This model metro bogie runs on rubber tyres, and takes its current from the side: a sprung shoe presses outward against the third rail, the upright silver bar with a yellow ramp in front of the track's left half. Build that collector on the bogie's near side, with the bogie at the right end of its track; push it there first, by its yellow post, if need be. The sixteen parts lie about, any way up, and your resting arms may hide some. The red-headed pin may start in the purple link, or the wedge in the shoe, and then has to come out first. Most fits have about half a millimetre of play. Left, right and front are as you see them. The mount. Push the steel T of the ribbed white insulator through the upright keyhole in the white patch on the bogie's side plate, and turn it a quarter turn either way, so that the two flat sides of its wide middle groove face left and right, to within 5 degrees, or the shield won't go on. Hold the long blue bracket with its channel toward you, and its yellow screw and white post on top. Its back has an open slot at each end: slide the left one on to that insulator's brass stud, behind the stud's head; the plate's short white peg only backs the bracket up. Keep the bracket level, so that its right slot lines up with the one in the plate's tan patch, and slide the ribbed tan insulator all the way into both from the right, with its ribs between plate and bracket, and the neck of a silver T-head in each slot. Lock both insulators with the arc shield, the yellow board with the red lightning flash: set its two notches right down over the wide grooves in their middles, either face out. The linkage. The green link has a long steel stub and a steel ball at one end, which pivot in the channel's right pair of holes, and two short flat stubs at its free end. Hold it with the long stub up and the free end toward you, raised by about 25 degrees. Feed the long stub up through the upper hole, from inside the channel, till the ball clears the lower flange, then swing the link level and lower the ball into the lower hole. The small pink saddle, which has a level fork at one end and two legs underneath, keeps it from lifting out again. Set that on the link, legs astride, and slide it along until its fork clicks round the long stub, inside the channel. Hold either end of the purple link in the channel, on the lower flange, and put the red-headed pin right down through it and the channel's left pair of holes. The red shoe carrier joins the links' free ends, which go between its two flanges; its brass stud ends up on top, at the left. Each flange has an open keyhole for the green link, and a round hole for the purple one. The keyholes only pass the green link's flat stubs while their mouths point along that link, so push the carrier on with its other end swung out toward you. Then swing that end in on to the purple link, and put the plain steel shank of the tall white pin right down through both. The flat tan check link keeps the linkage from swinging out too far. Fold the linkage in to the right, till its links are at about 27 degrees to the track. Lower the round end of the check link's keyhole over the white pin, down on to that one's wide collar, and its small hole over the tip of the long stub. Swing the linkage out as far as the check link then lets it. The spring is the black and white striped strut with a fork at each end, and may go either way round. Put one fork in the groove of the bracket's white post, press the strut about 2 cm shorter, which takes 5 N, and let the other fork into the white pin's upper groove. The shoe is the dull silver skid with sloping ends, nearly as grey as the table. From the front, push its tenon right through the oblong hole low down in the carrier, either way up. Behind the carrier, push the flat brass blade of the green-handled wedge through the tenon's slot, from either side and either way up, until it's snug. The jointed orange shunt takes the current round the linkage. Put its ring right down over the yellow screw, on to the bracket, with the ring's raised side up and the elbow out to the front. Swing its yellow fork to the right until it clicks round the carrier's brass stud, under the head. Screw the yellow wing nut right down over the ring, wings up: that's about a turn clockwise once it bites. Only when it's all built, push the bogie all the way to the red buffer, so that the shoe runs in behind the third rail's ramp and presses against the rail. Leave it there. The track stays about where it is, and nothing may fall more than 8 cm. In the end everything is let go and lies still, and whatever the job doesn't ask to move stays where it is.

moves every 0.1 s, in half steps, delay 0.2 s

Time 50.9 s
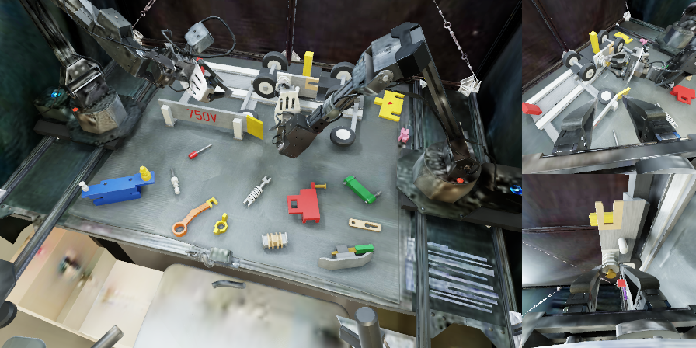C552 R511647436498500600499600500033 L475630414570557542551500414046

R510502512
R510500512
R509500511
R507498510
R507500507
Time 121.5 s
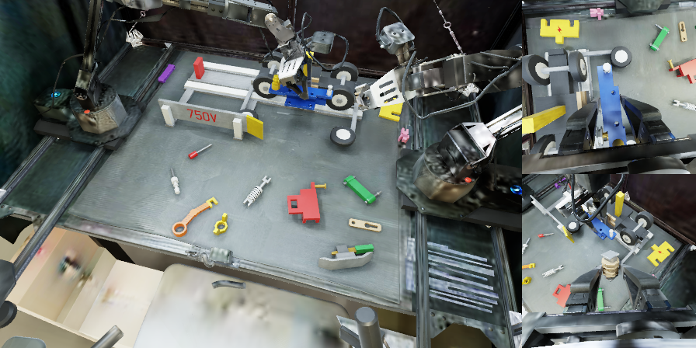C552 R555621395461570559585503552033 L528645425549586487474500403037

R499510504503500494490 L516472501500500494490
R499508504503500494490 L516474501
R497508506506502494490 L510484501
R500508506504502496490 L503496500
R499508504504502493490 L499504501500500500490
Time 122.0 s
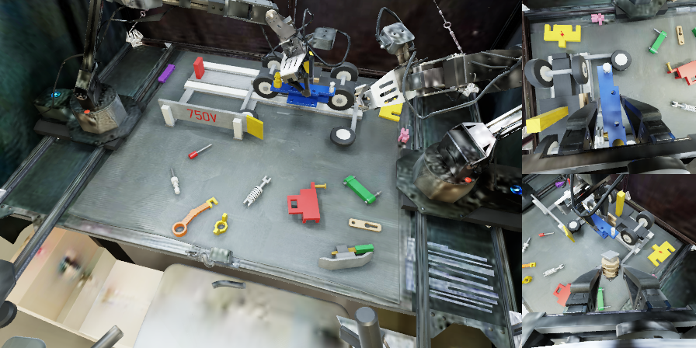C552 R555621395461571559585503553033 L530642425550585487474501403037

R497510503503500494490 L494508500500502503490
R497508503503500494490 L492512500
R496508504503500494490 L492514500
R497508506504500496490 L493510502
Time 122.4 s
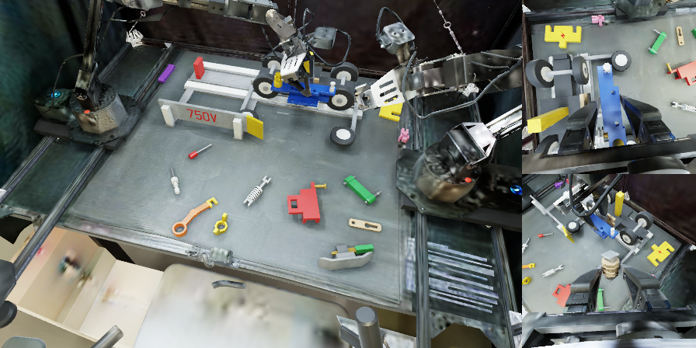C552 R556621395462571560585503552033 L529643425550586487474501404037

R499508504506500494490 L496506502
R499508504503502494490
R499508504503502494490
R499510504503500494490 L499504501
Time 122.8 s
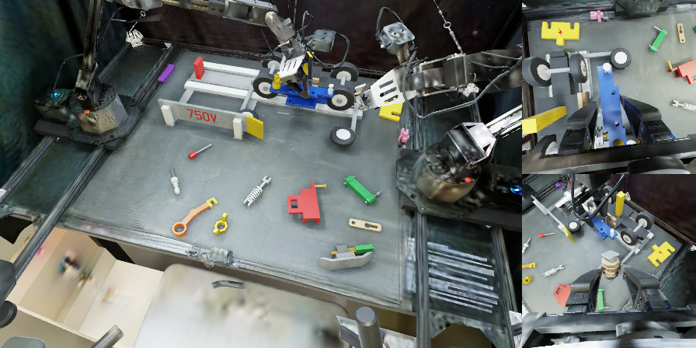C552 R555621395461571559585503552033 L529644425549586487473500404037

R497510503503500494490
R497508506504502496490
R499510504506502494490
R499508504504500493490
R499512504504500493490 L497504500
R497510506503500494490
R497508503503500494490
R499510504503502494490
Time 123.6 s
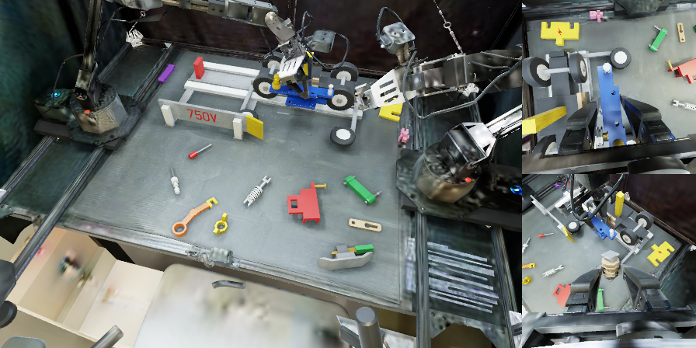C552 R555621395461570559585503552033 L529644425549586487473500404037

R499510504503502494490
R499510504504500493490
R499510504504502493490
R499508504504500496490 L501496501
R497508506504500496490
R497510506503502494490
R497510506504502493490
